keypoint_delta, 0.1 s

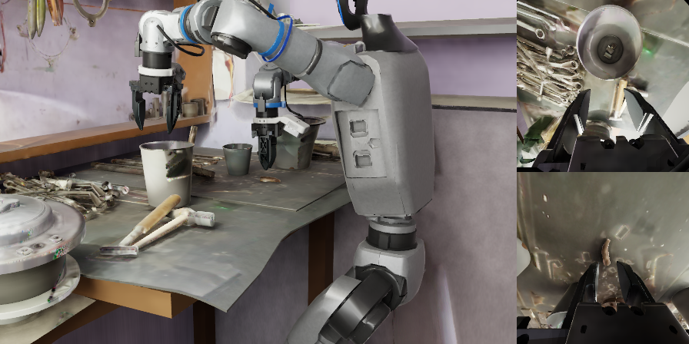R 20 230 1180, 2 100 -2, -32 -1 -95, 26. L -182 117 956, -9 99 13, 97 12 -22, 49. Camera 272, 0 21 98, 100 1 0

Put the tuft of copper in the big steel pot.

R500500502496499498499500507 L500500500504501499496500501
